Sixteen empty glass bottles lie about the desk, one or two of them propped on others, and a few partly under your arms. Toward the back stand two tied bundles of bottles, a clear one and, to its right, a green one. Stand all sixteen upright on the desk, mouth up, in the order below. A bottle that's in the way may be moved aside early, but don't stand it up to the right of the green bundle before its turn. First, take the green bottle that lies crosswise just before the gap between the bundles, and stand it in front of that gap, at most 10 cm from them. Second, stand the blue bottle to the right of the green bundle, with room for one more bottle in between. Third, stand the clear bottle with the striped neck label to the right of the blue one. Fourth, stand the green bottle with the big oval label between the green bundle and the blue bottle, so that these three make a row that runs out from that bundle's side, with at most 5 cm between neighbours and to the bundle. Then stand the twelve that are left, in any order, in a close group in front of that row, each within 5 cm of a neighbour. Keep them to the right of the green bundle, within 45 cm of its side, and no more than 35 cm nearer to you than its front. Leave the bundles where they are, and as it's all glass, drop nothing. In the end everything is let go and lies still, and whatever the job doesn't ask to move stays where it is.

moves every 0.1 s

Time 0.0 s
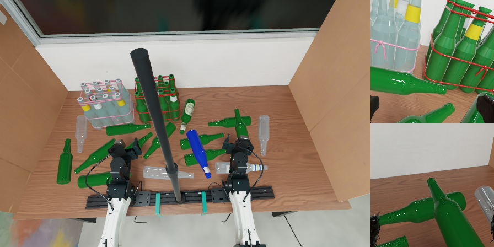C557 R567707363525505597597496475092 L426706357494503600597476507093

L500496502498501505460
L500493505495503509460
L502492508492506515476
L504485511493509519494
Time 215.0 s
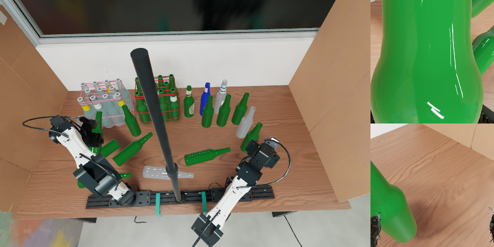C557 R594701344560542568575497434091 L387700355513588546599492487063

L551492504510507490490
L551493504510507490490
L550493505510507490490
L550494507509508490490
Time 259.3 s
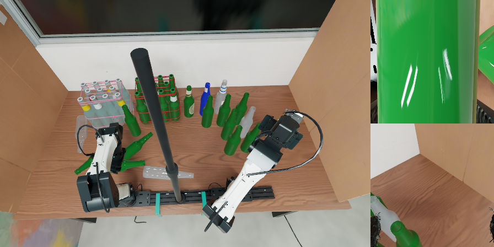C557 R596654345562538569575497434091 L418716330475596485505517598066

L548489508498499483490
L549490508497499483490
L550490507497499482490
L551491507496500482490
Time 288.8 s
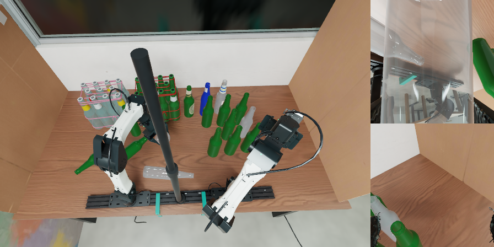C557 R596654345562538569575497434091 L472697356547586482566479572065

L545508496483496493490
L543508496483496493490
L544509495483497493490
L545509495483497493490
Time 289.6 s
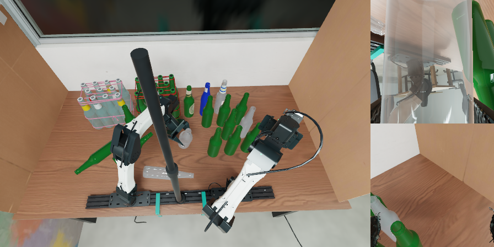C557 R596654345562538569575497434091 L499700357560573467562484577065

L541517494481498494490
L537521493482498495490
L532522493483498496490
L524518493484498497490
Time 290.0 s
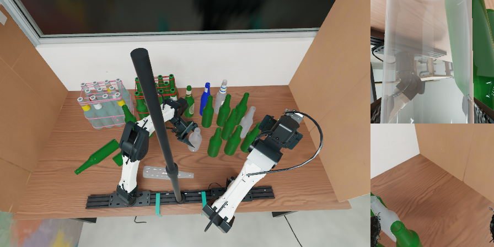C557 R596654345562538569575497434091 L511705358564566461561488578065

L513518494486498498490
L507519497489498499490
L503520496490498500490
L500522494490498501490
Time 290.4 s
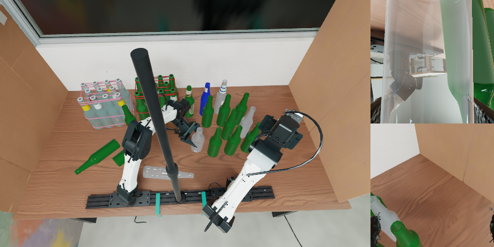C557 R596654345562538569575497434091 L515707359567563460559489580065

L498524492489499501490
L497525491489499502490
L497524491489499502490
L497524491489499502490
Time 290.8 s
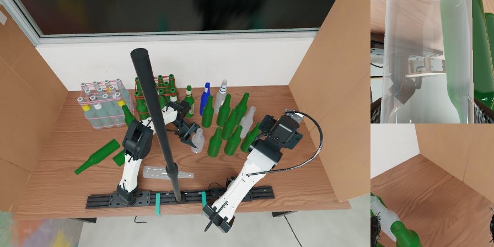C557 R596654345562538569575497434091 L515710359567562459559490580065

L497523491489499502490
L497520491490499502490
L497518491490500501490
L497516491490500501490
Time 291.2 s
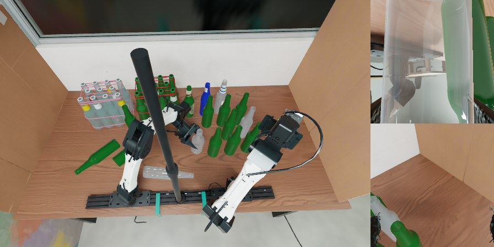C557 R596654345562538569575497434091 L515712359567562459558491581065

L497516491490500501490
L497515491491500501490
L497514491491500501490
L497512493493500501490
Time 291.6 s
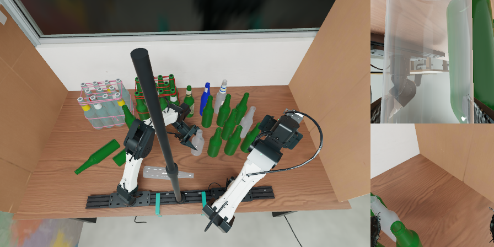C557 R596654345562538569575497434091 L515714358566560456558495581065

L498507496495500501490
L499502498
hold
hold
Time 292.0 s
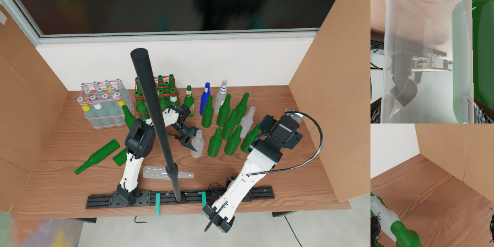C557 R596654345562538569575497434091 L515715357566559454558497581065

hold
hold
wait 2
L500506500
L500510501
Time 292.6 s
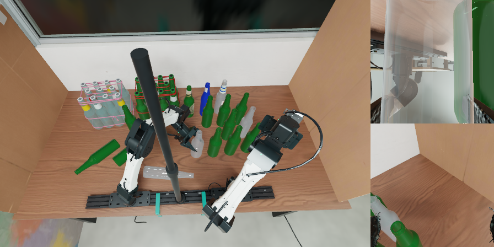C557 R596654345562538569575497434091 L515716357566559453558498581065

L500512500
L500511501
L500510500
L500510501
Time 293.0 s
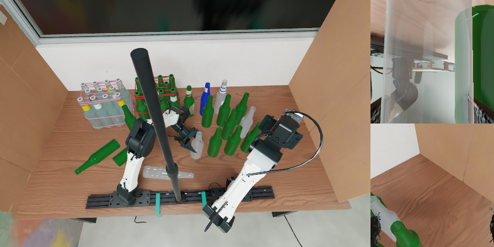C557 R596654345562538569575497434091 L515719357566559453558499581065

L500511501
L500511501
L500508501
L500506500
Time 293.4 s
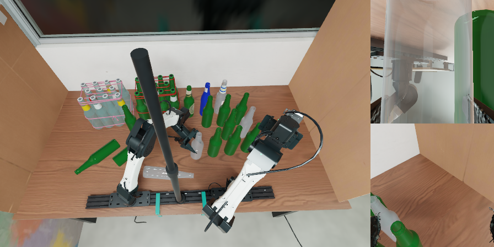C557 R596654345562538569575497434091 L515720357566558453558499581065

L500506500
L500506500
L499506500
L499506500
L499506500
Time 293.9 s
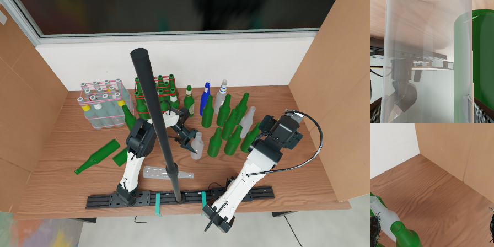C557 R596654345562538569575497434091 L515720357567557453558498581065

L499506500
L499506500
L499506500
L499505500
L499505500
L499505500
L499505500
L499505501
L498505501501500502527
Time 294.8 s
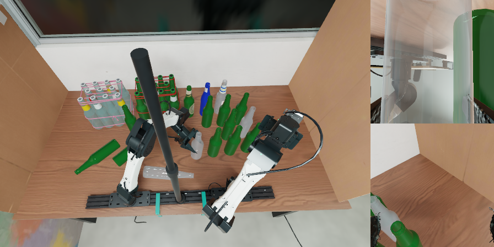C557 R596654345562538569575497434091 L515720357568557453558498582067

L498505501501500501527
L498504500501500502522
hold
L500497499
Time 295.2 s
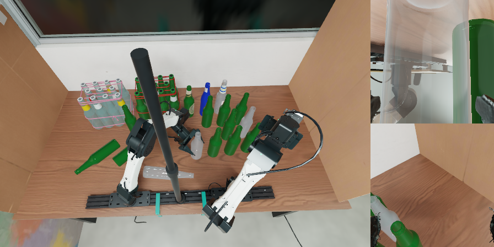C557 R596654345562538569575497434091 L514723358566560454558498581090

L501496500
L498488508501499498500
L495480516503498497500
L490470521504498496500
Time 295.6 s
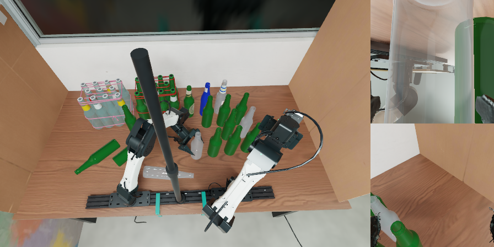C557 R596654345562538569575497434091 L514722357566559453558500581090

L483463526504498496500
L479460525505499496500
L480461525507501495500
L477465519512505495500
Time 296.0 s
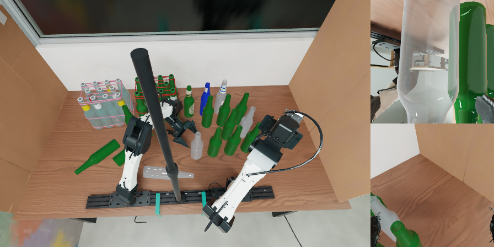C557 R596654345562538569575497434091 L506709363567559454556500583090

L474470515516508494500
L471480506520512494500
L470486499523515494500
L471489493525518493500
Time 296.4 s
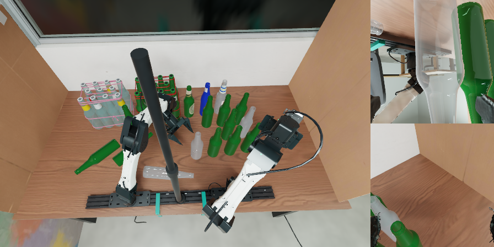C557 R596654345562538569575497434091 L498706364563563455565488575090

L472489489526519493500
L475491488525520494500
L477494487524521495500
L480496486522522495500
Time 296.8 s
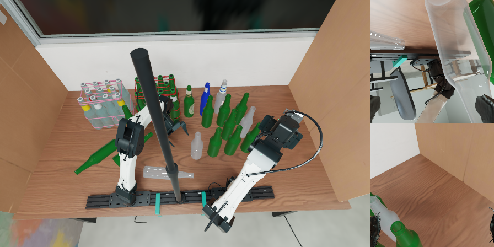C557 R596654345562538569575497434091 L492706360558568456576473559090

L483497484521523495500
L486497483520524495500
L487496483520525496500
L488496484519526496500
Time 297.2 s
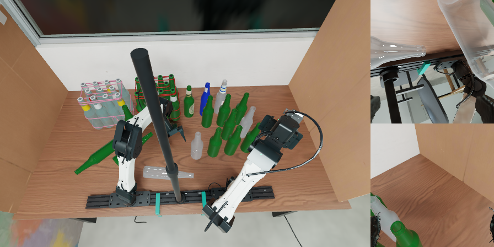C557 R596654345562538569575497434091 L486708354549575455587463533090

L488496485518526496500
L488497485517526496500
L488497484517527496500
L488496484516527496500
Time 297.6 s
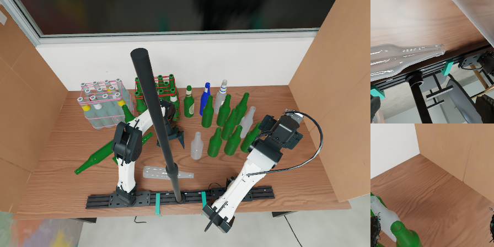C557 R596654345562538569575497434091 L484710350540579454591459509090

L488495485516527496500
L489496487516527496500
L489496487516527496500
L489496488515527496500
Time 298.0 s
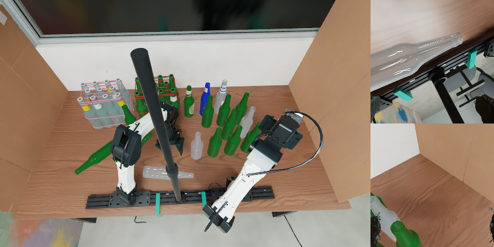C557 R596654345562538569575497434091 L481711345528584454588458477090

L490496489515527496500
L490497490515527496500
L491497491515527496500
L490497492514527496500
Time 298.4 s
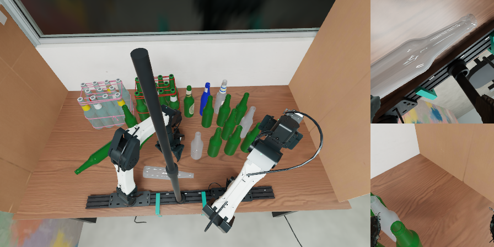C557 R596654345562538569575497434091 L478713341518588457577460450090

L491497492514527496500
L491497493514527496500
L491496493514527496500
L491496494513528496500
